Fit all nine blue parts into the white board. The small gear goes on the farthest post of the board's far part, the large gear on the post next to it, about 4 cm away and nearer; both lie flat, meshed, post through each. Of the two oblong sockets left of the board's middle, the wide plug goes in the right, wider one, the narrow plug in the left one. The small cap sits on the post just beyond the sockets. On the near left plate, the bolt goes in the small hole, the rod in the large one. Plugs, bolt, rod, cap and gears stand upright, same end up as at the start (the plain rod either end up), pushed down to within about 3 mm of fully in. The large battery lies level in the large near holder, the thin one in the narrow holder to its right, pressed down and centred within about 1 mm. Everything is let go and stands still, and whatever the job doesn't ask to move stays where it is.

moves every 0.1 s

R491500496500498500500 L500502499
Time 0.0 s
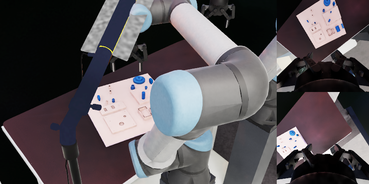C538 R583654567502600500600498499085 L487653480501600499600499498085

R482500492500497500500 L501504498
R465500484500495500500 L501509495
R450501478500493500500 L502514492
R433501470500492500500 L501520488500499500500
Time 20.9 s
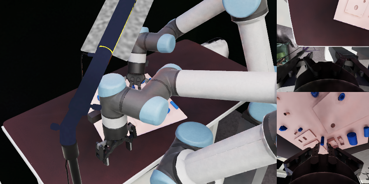C538 R492715516493592461600504493028 L480696417502600500575499566085

R496492497529463503500
R495492497529464503500
R495492498528465503500
R495492499526468502500
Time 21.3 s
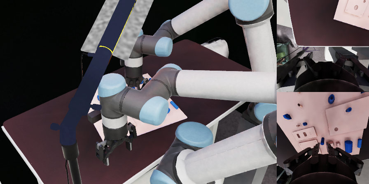C538 R492714515500599483597504524028 L480696417502600500575499566085

R495492500523472502500
R496493500517480502500
R496493501511487502500
R497494500506493502500
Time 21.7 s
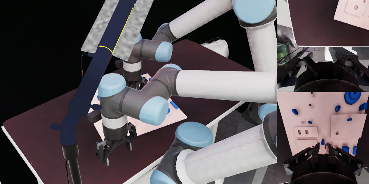C538 R491714515501600498591499542028 L480696417502600500575499566085

R497495500503496501500
R498495500
R498496500
R498496501
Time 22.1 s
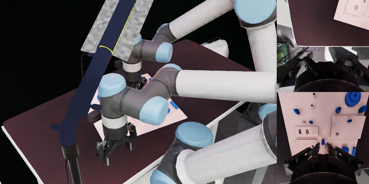C538 R491713515501600500590499544028 L480696417502600500575499566085

R498496501
R499497501
hold
hold
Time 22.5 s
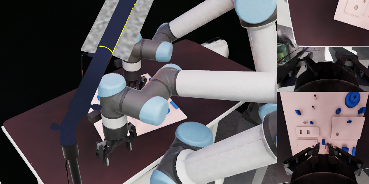C538 R491712515500600501589499545028 L480696417502600500575499566085

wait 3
R501506501
R501510501499501500500
R502515501
R502520500
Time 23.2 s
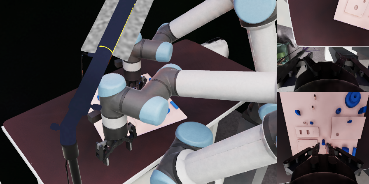C538 R491713515500600500590500544028 L480696417502600500575499566085

R502523500
R502525500
R501522500
R501519500
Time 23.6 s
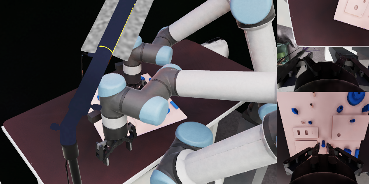C538 R491718515500600500590500544028 L480696417502600500575499566085

R501514499
R501510499
R502508499
R502506499
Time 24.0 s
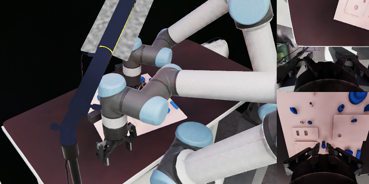C538 R490719515500600500590500544028 L480696417502600500575499566085

R502506499
R502505499
R501504499
R501502500
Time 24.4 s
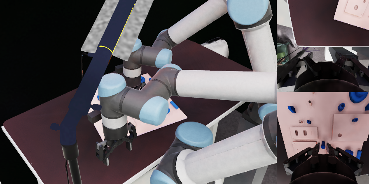C538 R491721515500600500590500544028 L480696417502600500575499566085

hold
hold
hold
hold
R499499500500500500473
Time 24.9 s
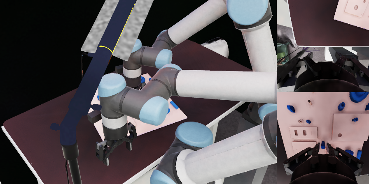C538 R491721515501600500590500544028 L481696417502600500575499566085

R499499500500500500473
R499499500500500500473
hold
R499499500500500500486
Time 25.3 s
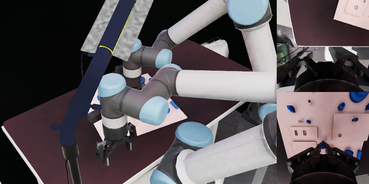C538 R491721515501600500590500544015 L481696417502600500575499566085

R499499500500500500486
R498493497500499500486
R497486495
R491485481500496500490
R486485469500493501490
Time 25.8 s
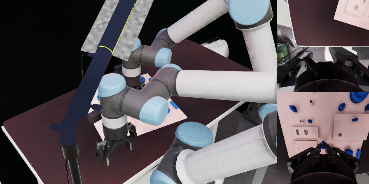C538 R490719514501600499589499545015 L481696417502600500575499566085

R479488454500489501490
R475492444500487501490
R474496442500486500490
R475499443500487500490
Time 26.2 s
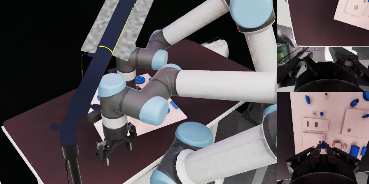C538 R485717502500600500585500553015 L481696417502600500575499566085

R479502450500488500490
R482504458500490500490
R488505470500493500490
R492505480500496500490
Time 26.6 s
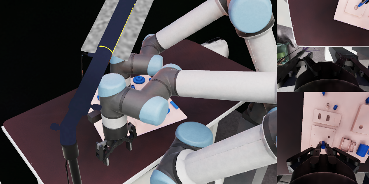C538 R480717492500600500580500560015 L481696417502600500575499566085

R496504489
R498503494
R499502497
R499501498
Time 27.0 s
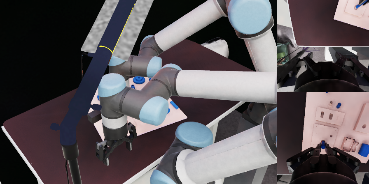C538 R479718490500600500579500561015 L481696417502600500575499566085

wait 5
R501501501
R501501501
R501502501
R502503501
R502504501500502500490
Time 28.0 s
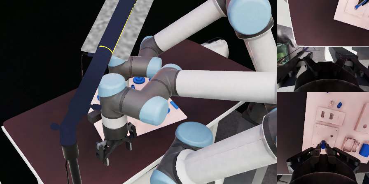C538 R479718489500600500579500561015 L481696417502600500575499566085

R502504501500505500490
R502504501500507500490
R502504501500510500490
R501504501500511499490
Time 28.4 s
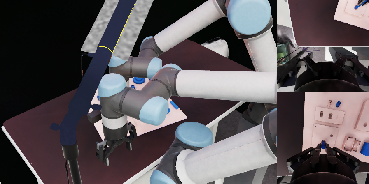C538 R479719489500600500582500557015 L481696417502600500575499566085

R501505501500512499490
R501505501500513499490
R500505501500513499490
R501505501500510499490
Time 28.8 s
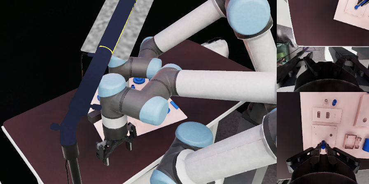C538 R479719489500600500587500548015 L481696417502600500575499566085

R501505501500507499490
R502505501500504499490
R502505501
R502505501
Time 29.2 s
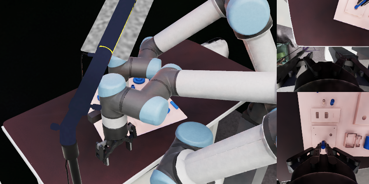C538 R478719489500600500590500545015 L481696417502600500575499566085

R502505501
R502505501
R503505501
R503505501
R503505501
R503505501
R503505501
R503505501
R503501501
R503498501
R503497501
R503496501
R503496501
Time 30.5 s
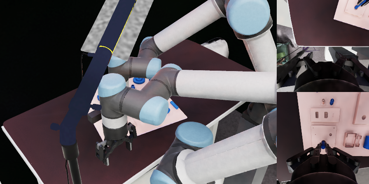C538 R479719489501600500590500544015 L481696417502600500575499566085

R502496501
R502496501
R501496501
R501497501
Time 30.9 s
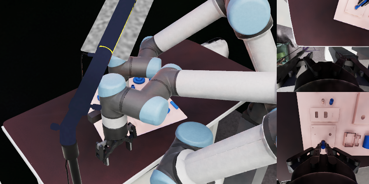C538 R479718489501600500590499544015 L481696417502600500575499566085

R501498501
R500499501
hold
hold
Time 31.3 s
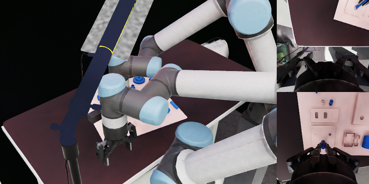C538 R479718490501600500590500544015 L481696417502600500575499566085

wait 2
R501502500
R501504500
R501504500500502500490
R500504500500505500490
R500505500500508500490
R500505500500510500490
R500506500500511500490
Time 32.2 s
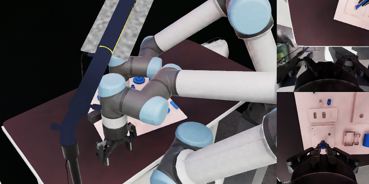C538 R479718490500600500592500539015 L481696417502600500575499566085

R499506500500512500490
R499506500500513500490
R499507500500514500490
R499506500500511500490
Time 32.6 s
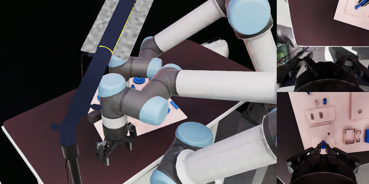C538 R479719490500600500596500529015 L481696417502600500575499566085

R500505500500507500490
R500504500500504500490
R500504500
R500504500
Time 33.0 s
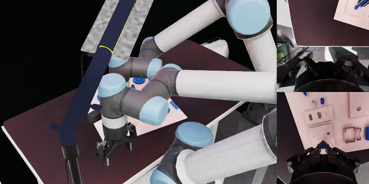C538 R479719490500600500597500525015 L481696417502600500575499566085

R500504500
R500503500
R500502500
hold
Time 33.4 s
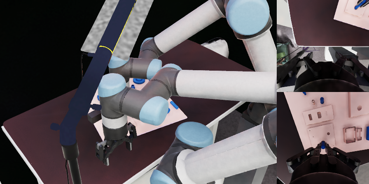C538 R479720490500600500597500524015 L481696417502600500575499566085

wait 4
R500501500
R500502500
R500502500
R500503500
R500503500500500500514
R500503500500500500509
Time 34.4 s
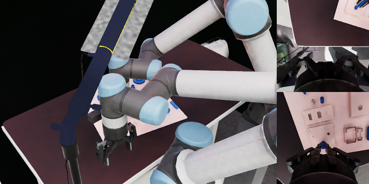C538 R479721490500600500597500524015 L481696417502600500575499566085

R500493500500500500509
R500484500500500500509
R500467500
R499452500
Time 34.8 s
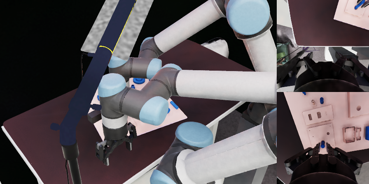C538 R479718490501600500597499524023 L481696417502600500575499566085

R508453521500498500500
R517458542500496500500
R527470563500494501500
R535480578500492501500
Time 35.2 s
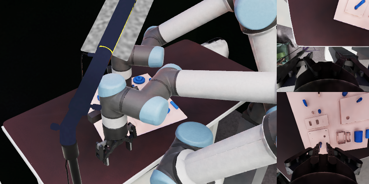C538 R483709498501600500596499527023 L481696417502600500575499566085

R540488587500491501500
R542492591500491501500
R543495593500491501500
R544497594500491500500
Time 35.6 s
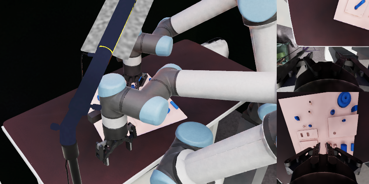C538 R492708520501600500594500534023 L481696417502600500575499566085

R542502590500491500500
R540507585500491500500
R534515572501492501500
R529522561501494501500
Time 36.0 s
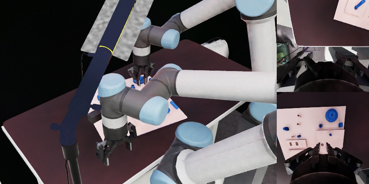C538 R502710540501600499591499541023 L481696417502600500575499566085

R521526544501495501500
R514528531500497501500
R508523518
R505517510
